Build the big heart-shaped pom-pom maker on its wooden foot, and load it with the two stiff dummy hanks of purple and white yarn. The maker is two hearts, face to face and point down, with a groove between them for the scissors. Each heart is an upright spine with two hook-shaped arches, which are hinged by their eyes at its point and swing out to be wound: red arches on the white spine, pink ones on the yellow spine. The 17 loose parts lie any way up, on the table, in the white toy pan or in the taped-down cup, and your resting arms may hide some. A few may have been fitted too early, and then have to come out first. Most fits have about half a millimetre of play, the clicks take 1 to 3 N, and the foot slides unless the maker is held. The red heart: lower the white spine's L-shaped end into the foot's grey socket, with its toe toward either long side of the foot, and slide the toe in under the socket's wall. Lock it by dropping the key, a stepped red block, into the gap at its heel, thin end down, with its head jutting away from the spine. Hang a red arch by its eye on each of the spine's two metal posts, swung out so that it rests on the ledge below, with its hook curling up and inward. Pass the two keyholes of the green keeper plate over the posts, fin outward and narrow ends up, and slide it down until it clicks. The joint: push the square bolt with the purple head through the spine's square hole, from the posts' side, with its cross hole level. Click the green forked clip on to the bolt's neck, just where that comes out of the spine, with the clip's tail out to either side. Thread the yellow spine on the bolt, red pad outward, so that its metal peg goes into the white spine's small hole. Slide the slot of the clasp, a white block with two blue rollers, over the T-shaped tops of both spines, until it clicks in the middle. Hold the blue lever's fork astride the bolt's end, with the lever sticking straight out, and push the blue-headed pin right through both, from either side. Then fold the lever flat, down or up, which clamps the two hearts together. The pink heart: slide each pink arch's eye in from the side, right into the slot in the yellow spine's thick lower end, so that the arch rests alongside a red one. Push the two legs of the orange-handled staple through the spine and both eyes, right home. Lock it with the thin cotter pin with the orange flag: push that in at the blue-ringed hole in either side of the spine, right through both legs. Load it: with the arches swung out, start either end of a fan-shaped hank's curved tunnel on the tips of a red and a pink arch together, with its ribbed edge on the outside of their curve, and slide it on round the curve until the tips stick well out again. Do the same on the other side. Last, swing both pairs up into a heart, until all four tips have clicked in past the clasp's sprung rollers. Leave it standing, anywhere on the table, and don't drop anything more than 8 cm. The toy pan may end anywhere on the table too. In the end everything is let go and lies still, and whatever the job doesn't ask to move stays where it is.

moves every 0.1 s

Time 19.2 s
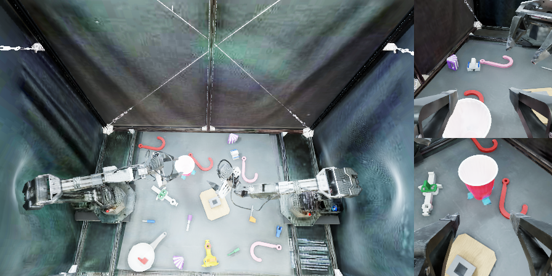C564 R510764331430555547559506580061 L475756338589535529471495595061

L502496498499499507500
L503494496498497515500
L502487487497498518500
L500483482497500519500
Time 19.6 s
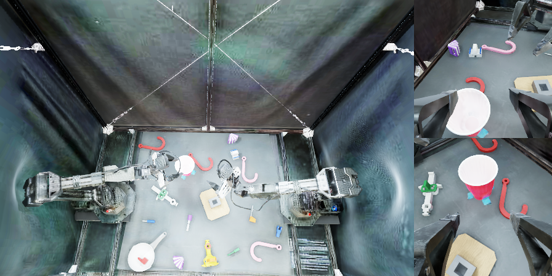C564 R510764331431555547559506580061 L475755337580552530469493595061

L496481476496503518500
L492481472494504518500
L488482467494506517500
L486481464494507517500
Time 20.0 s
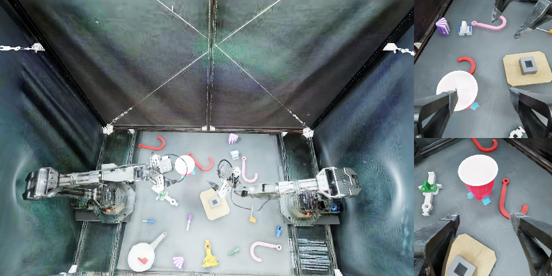C564 R510764331431555547559506580061 L471751327566571523475493597061

R486503497500500499479 L485482467495508515500
R472507494499500498479 L485483471495507512500
R461506491499500498488 L485485474496507510500
R471501492 L491488483498505506500
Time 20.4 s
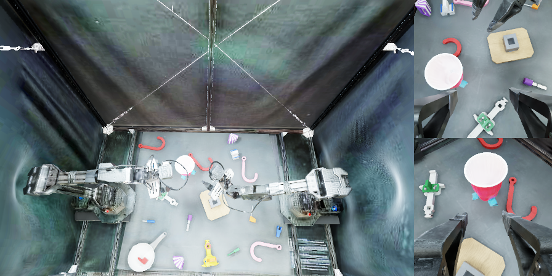C564 R503768330432557546560506580041 L466747319556582514483495598061

R471502491500499499500 L490487483498506506500
R467505490499499499500 L487486480497507507500
R461509488499499498500 L483484477497508509500
R472503490 L489487483498506506500
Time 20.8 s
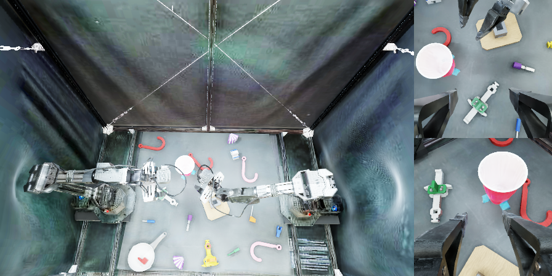C564 R491773326435561545559504580041 L461744312547588507491497600061

R474505489500500499500 L488487483498506505500
R469508487499499499500 L484486482497507507500
R465513485499499498500 L480484478497509508500
R475505489 L487487485498507505500
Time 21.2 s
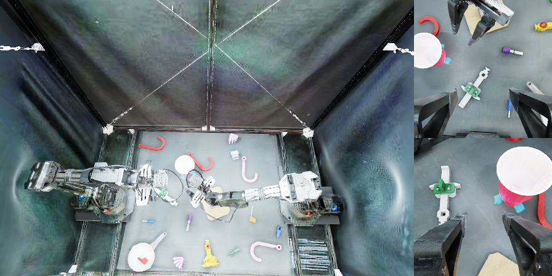C564 R482779323437564545559502581041 L455741306539592501499499600061

R477507488499499500500 L494491491499504502500
R473510486499499500500 L499494496
R469516483499498498500 L501495498
R477507487 L501495498
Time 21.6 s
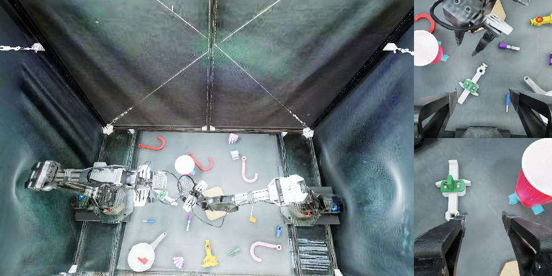C564 R475786319439566543559501581041 L454740305537593500501500600061

R479507486499499500500 L502494498
R477512485498499500500 L501495498
R474516483498498499500 L501495498
R480508486 L501495498
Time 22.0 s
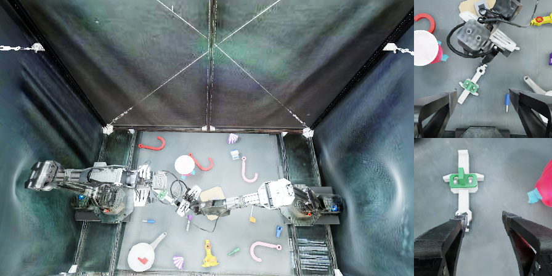C564 R468795314441569541558501582041 L454740305537593500501500600061

R483504487499499501500 L501495498
R484504488499499501500 L501495498
R485504488499498500500 L501495498
R487501489 L501496498
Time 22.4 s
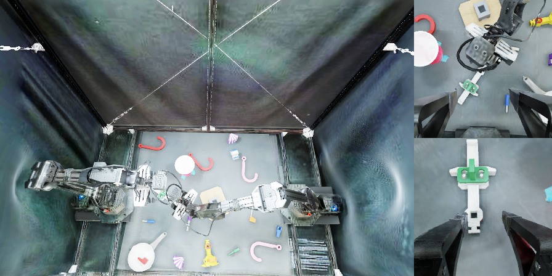C564 R464801311443571540557500582041 L454739305538593500501500600061

R489494491 L501498498
R490493493
R491493494
R491493494500499502500
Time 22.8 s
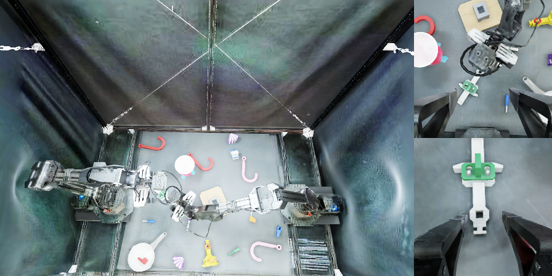C564 R462804310443572540557500582041 L454739305538593499501500600061

R491492494
R491491494
R491492496
R491491498
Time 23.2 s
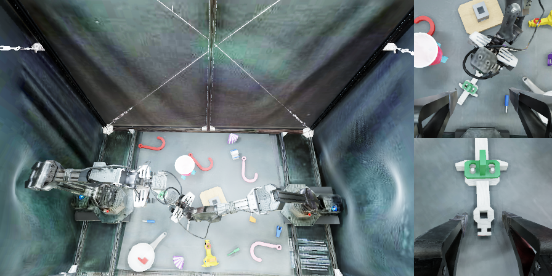C564 R461806309443572540557499582041 L454739305538593499502500600061

R492489498
R494487499
R494486498
R495486499
R494485499
R495486499
R494485499
R495486499
R495485499
R495486499
R494485499
R495486499
R495486499
R488486504500499503500
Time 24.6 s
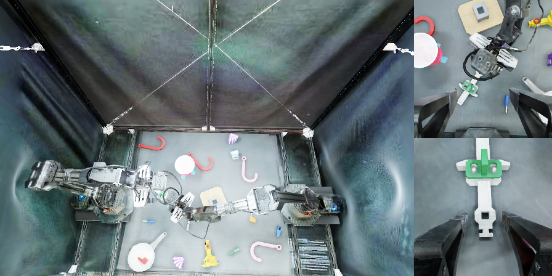C564 R460807309443572540556499583041 L454739305538592499502500600061

R481485508501499504500
R479485511501499504500
R485485512501500504500
R488487511500500504500
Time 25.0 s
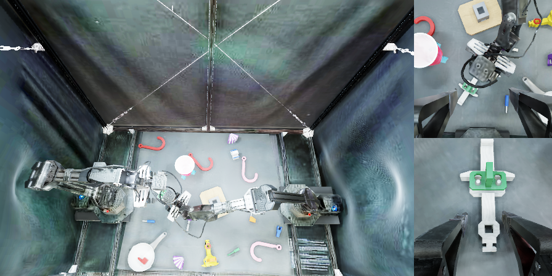C564 R456807311442571539555499583041 L454739305538592499502500600061

R488490508500500503500
R488491506
R489491506500500503500
R490491507500500503500
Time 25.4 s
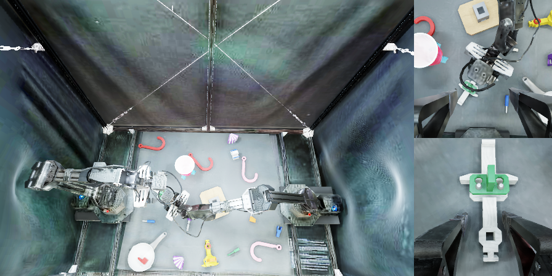C564 R454809312442571539555499584041 L454739305538592499502500600061

R489490508500500503500
R490489507500500503500
R492489506500501503500
R494488504
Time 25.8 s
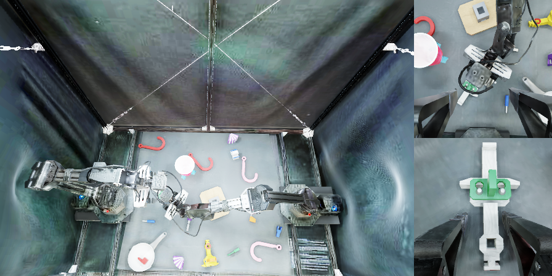C564 R452810312441571539555499584041 L454739305538592499502500600061

R495487504
R496487504
R496487505
R496487504
R496486505
R496487504
R496488504
R496488503
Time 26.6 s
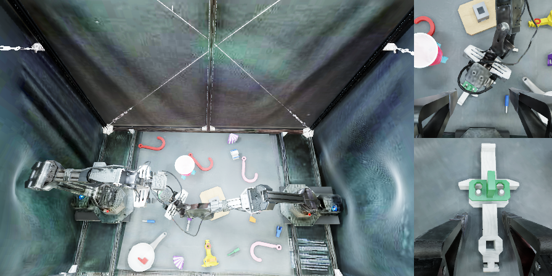C564 R452810313441571539555499583041 L454739305538592499502500600061

R496488503
R496488503
R496488502
R496489503
R496488502
R497489502
R497489502
R497490501
R497489502
R496489502
R497490502
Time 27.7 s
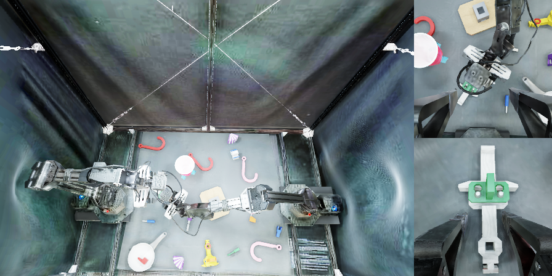C564 R452809313441570540555500583041 L454739305538592499502500600061

R497490501
R497490501
R498491501
R497490501
R498491501
R498491501
R498491501
R498491501
R498491501
R497490501
R497490501
R498491501
R497492501
R497490501
R497490501
R498491501
R498491501
R498491501
R498491501
R497490501
R498491501
R498491501
R497490500
R498491501
R498491500
R498492501
R498491501
R498491501
R497490501
R497490501
R497490501
R498491501
R498491500
R498492500
R498491501
R498492501
R498491501
R498491501
R498492501
R498492500
R498492500
R498492500
R498492500
R499495500
R501499500
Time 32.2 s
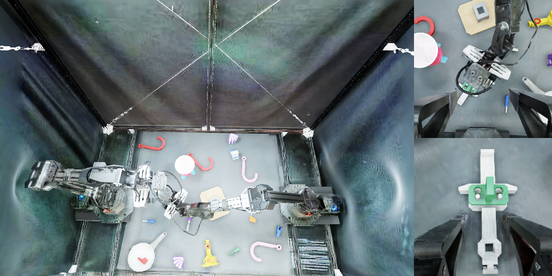C564 R452808314440570540555500583041 L454739305538592499502500600061

hold
R502501501
R502501500
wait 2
R502501501
hold
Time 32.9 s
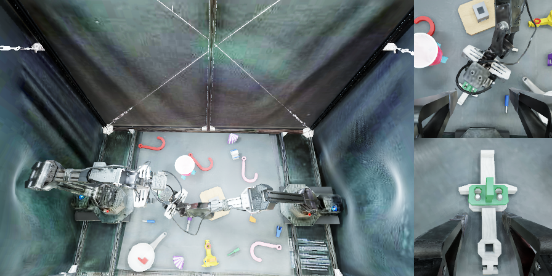C564 R452808314440569540555500583041 L454739305538592499502500600061

R502501501
hold
hold
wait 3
R501503500
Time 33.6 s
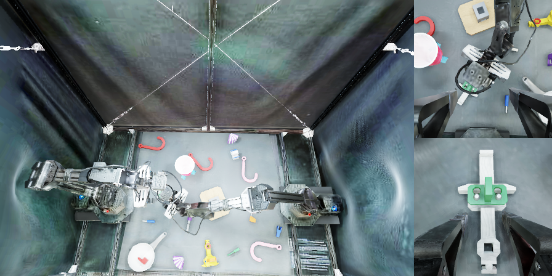C564 R452808314440569540555500583041 L454739305538592499502500600061

R502506501
R502507500
R502506500
R501505500
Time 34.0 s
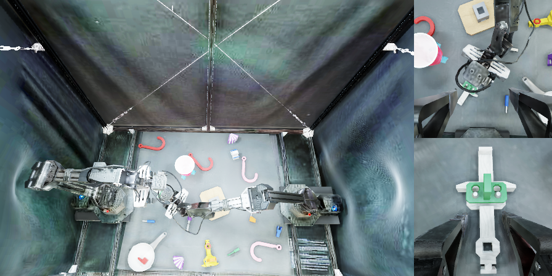C564 R452809314440569540555501583041 L454739305538592499502500600061

R500503499
R501503499
R501503500
R500503500
R501503500
R500503500
R500503499
R500503500
R501503500
R500503499
R500503499
R501504499
R501504500
R501506498
R500505499
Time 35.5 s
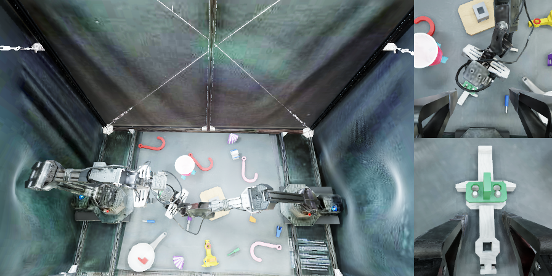C564 R452810314440569540556501583041 L454739305538592499502500600061

R501505500
R501505498
R501505500
R501505498
R501505500
R501505500
R501505499
R501505499
R501505499
R501505499
R501505499
R501505499
R500504499
R500504499
R501505499
R501505499500499499460
R501505500500499499460
R501504500500500499474
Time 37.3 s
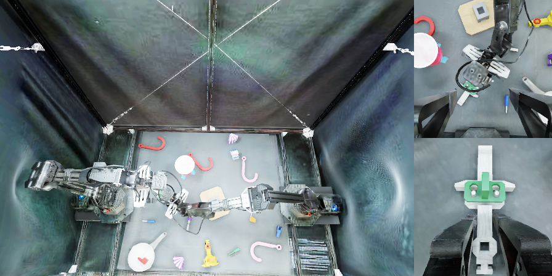C564 R452810314439569539555501583018 L454739305538592499502500600061

R501504499500500499483
R501503499500500499483
R501504499500500499483
R501503500
R501503499
R501504499
R501504499
R501504499
R501503499
R500503500
R501504499
R501504499
R501504499
R501504499
R501503499
R501504499
R500503499
R500503500
R501504499
R500503499
R500502499
R501504499
R501505499
R501504499
R500503499
R500503500
R500503499
R500488499
R500473499
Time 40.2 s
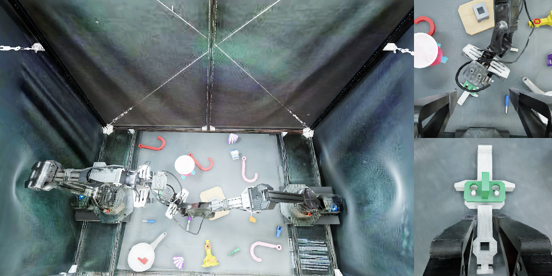C564 R453809314441570540555500583018 L454739305538592499502500600061

R507458496497501500490
R512448493493502501490
R527448490489505500490
R539454488485508499490
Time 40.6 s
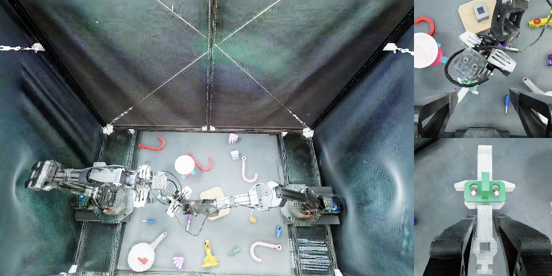C564 R460793312443574535559507580018 L454739305538592499502500600061

R547459488483509498490
R550463488482510498490
R547471490484510498490
R541477492486510498490
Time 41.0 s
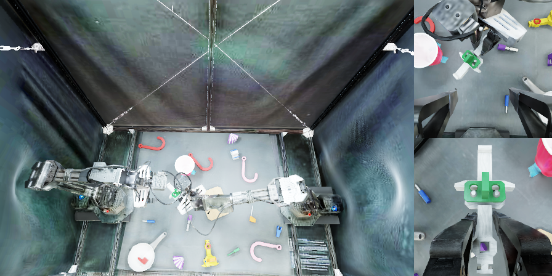C564 R476780308448581526569521569018 L454739305538592499502500600061

R535485495488509497490
R535488495488509496490
R537489494487510497490
R532492495489509497490
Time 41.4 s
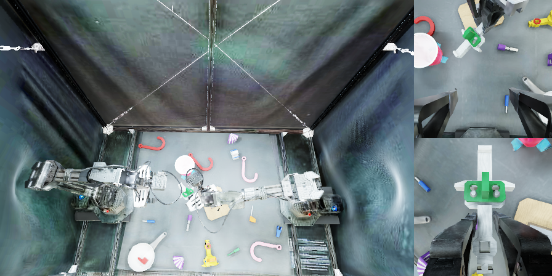C564 R487775307453586520576528559018 L454739305538592499502500600061

R533493495488509497490
R536493494487511496490
R529496495490509496490
R530497495489509496490
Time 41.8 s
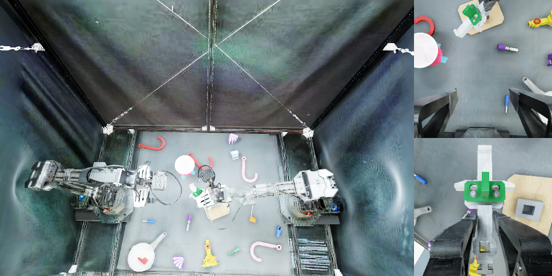C564 R500770305458590512584533543018 L454739305538592499502500600061

R535498493487511495490
R527499494490509496490
R529500493490509495490
R533500491487511494490
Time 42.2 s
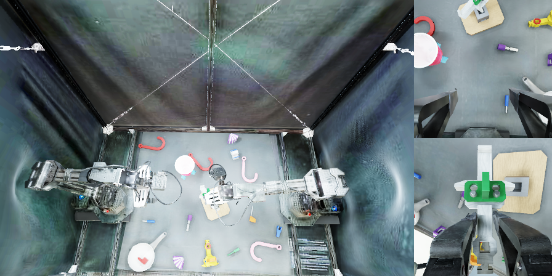C564 R511767302462593504590535527018 L454739305538592499502500600061

R525501494491508495490
R525503494490509495490
R529504491488511494490
R534503489485514493490
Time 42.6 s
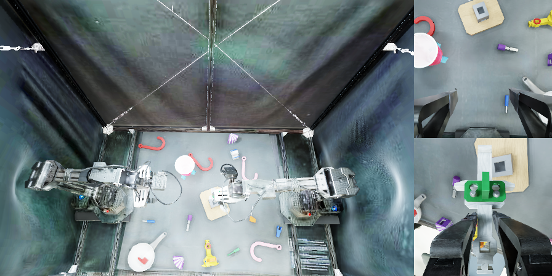C564 R521764300466594495593534510018 L454739305538592499502500600061

R534503489485515492490
R532503489485515492490
R531504488485514492490
R528505488485514492490
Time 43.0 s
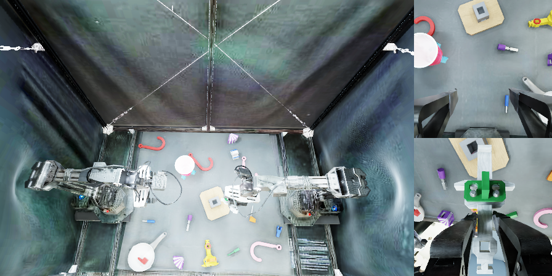C564 R533762296470594484595528487018 L454739305538592499502500600061

R525505487485515492490
R522506488485515491490
R520506488485515492490
R516506489485515492490
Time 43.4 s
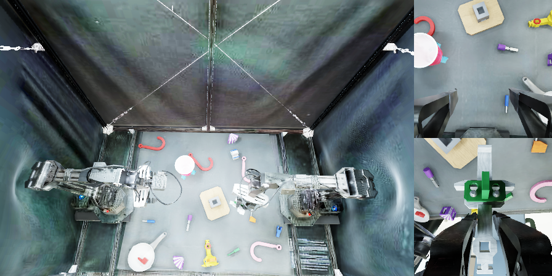C564 R541761293472592473592517465018 L454739305538592499502500600061

R513507489485515492490
R508507489485516492490
R504507491485516493490
R498508493485516494490
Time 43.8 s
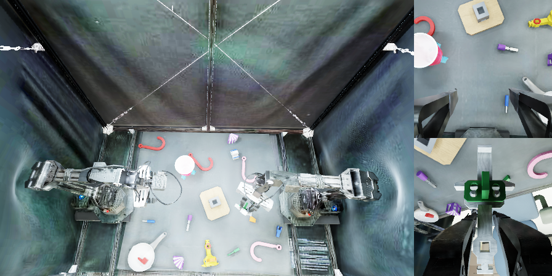C564 R544760289470588462584505445018 L454739305538592499502500600061

R494509495485517495490
R487510498486518497490
R480511501487518498490
R472513507488519500490
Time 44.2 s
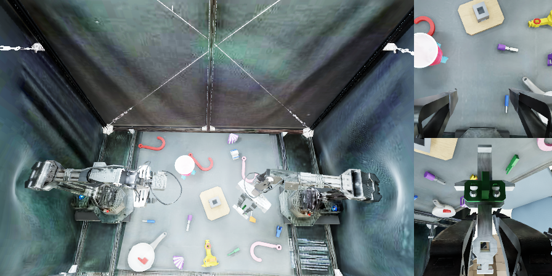C564 R539760289461581457570496429018 L454739305538592499502500600061

R467517511489520501490
R464520517492519502490
R463521520495517503490
R470520518497514502490
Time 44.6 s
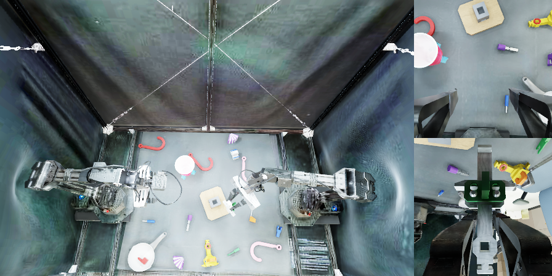C564 R527762295446574461553495416018 L454739305538592499502500600061

R472521519498512502490
R473521520500511502490
R476522520501510502490
R480520517501508501490
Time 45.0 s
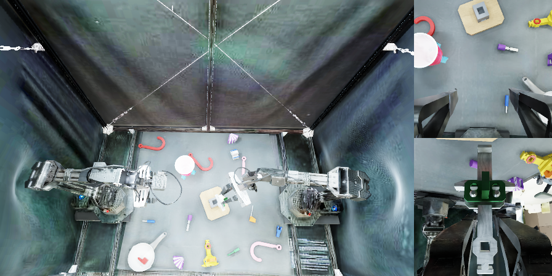C564 R519764302436571470542499409018 L454739305538592499502500600061

R487519510500505499490
R492521506499503498490
R494523504499502498490
R495525504
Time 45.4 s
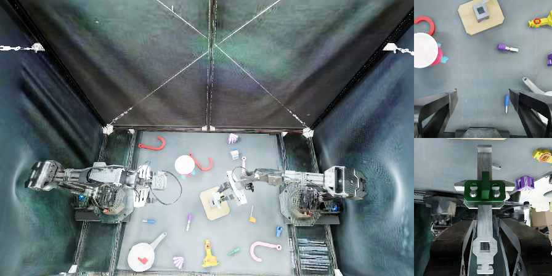C564 R516767304434570473539500408018 L454739305538592499502500600061

R497524503499502497490
R498523503500502497490
R497522503
R497522501
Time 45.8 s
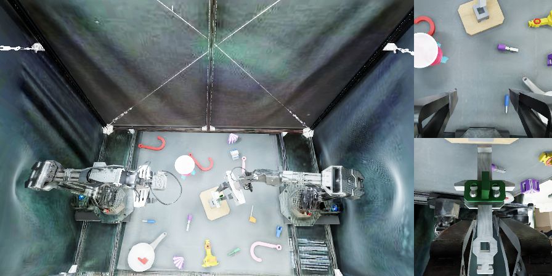C564 R515770306433569475537502407018 L454739305538592499502500600061

R497521501499501497490
R499520500499501497490
R500517500499500497490
R500516499499500496490
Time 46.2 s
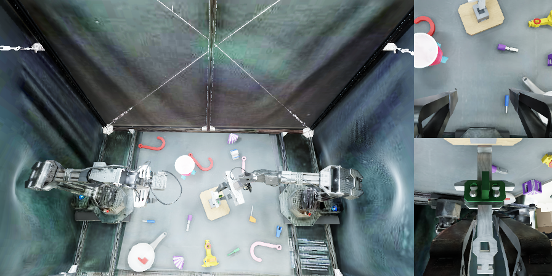C564 R514771306432569475536502407018 L454739305538592499502500600061

R500515498499500496490
R500515499499500497490
R500514499499500497490
R501515499499500496490
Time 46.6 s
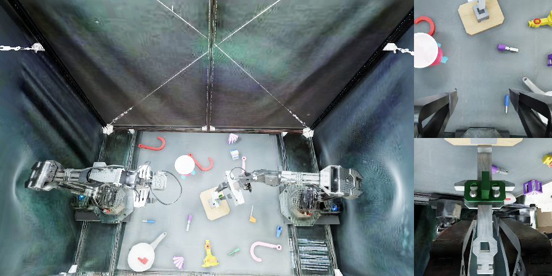C564 R514772307432569476535502407018 L454739305538592499502500600061

R501515498499499496490
R500514498499499497490
R500514498498500496490
R500514499498500496490
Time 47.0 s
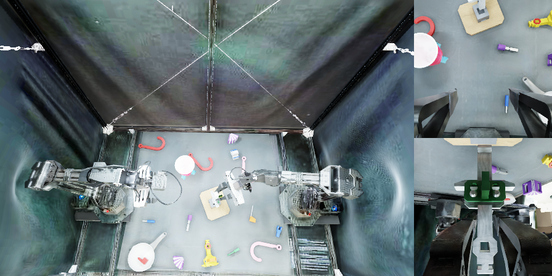C564 R514772306432569475536502407018 L454739305538592499502500600061

R500515499499500496490
R500514499499500497490
R500514500499500497490
R500514499499500497490
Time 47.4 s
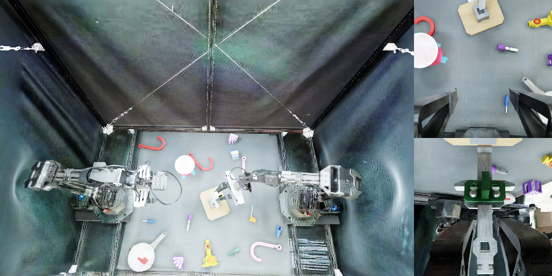C564 R514772306432569475536502407018 L454739305538592499502500600061

R500514499499500496490
R500515499499500496490
R500514499499500496490
R499517499500500495490
